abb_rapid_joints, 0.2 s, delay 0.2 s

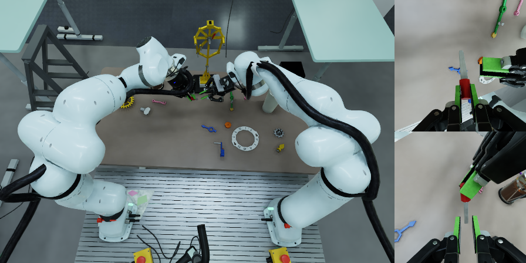R joints 27 10 -3 -118 70 123 -143, 501 5 150, -10 82 -56, 84 37 40, 21. L joints -7 0 -20 -119 -36 124 -14, 475 61 170, -10 -50 -86, 20 -85 48, 17. Camera -143 27 1050, 44 0 -90, 3 -100 1
T_ROB_R: MoveAbsJ [26.9,10.0,-2.9,-118.4,69.9,122.9,-142.7], vmax, fine, tool0;
T_ROB_R: g_MoveTo 21.2;
T_ROB_L: MoveAbsJ [-7.0,0.4,-19.8,-119.4,-36.2,124.0,-14.2], vmax, fine, tool0;
T_ROB_L: g_MoveTo 16.8;

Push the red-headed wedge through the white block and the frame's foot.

T_ROB_R: MoveAbsJ [28.5,13.1,-1.4,-117.1,72.3,125.9,-143.2], vmax, fine, tool0;
T_ROB_R: g_MoveTo 21.8;
T_ROB_L: g_MoveTo 0.1;
